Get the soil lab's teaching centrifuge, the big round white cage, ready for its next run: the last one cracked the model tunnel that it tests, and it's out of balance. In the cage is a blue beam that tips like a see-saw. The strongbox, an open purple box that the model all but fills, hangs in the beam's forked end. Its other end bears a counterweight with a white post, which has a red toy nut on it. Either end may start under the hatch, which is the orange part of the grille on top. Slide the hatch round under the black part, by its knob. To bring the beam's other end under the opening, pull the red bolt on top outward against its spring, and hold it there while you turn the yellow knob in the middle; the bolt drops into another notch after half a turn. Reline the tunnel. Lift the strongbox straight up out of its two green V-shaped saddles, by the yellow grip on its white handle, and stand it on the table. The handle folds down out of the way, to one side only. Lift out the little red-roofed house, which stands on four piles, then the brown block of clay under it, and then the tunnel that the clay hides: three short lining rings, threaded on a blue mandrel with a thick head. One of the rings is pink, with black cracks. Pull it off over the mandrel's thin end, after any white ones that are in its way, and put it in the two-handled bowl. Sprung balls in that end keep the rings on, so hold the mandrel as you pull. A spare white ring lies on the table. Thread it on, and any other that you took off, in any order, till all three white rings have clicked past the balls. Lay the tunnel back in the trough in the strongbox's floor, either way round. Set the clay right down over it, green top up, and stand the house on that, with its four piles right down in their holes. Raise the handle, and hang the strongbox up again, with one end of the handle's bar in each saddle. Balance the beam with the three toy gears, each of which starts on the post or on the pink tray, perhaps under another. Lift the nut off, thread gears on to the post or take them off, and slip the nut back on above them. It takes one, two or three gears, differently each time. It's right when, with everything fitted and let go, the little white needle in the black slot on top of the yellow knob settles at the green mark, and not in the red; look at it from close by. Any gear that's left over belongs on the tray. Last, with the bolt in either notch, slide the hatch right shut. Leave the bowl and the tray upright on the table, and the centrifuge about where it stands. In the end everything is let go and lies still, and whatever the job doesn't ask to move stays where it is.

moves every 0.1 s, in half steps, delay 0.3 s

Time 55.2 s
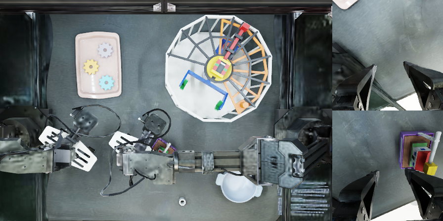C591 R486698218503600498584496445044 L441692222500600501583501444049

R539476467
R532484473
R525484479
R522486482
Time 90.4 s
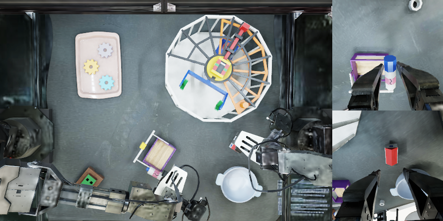C591 R565699219494600499585504447038 L504705193501600498448499414021

R429498473493478498500 L498492469499538498490
R420492469492478502500 L499492473499534498490
R417490466492476502500 L500492477499530498490
R442490476494482502500 L501494481500520500490
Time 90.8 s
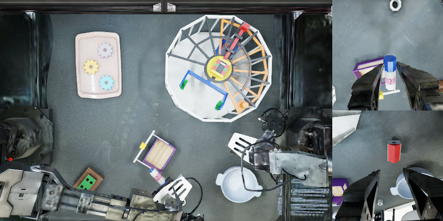C591 R561700217497600497588501453038 L505704189500600499427499432021

R442490476494482502500 L501494481500520500490
R433488472492478502500 L501492479499526498490
R421488467490476503500 L500492475499530498490
R443488473493484504500 L499494480500520500490
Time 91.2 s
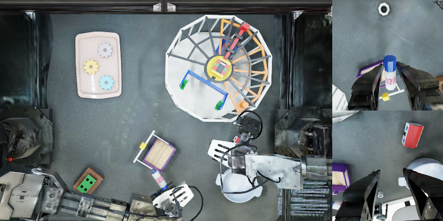C591 R549699213497600492593500464038 L505704187500600499417499444021

R443488473493484504500 L499494480500520500490
R432486470493478504500 L499494480500524500490
R421484465490474503500 L498494478500528500490
R443484473494482502500 L498494478498520499490
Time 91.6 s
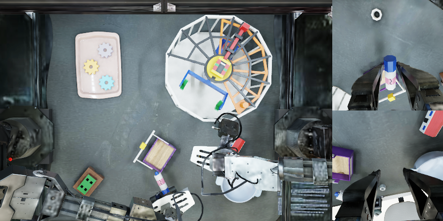C591 R538699209498599488597499475038 L505703184500600499410499456021

R443484473493484504500 L499494480498520499490
R432482468493480504500 L499494480500526500490
R421482465491474504500 L498496476500530500490
R445482471493482504500 L494496479500520500490
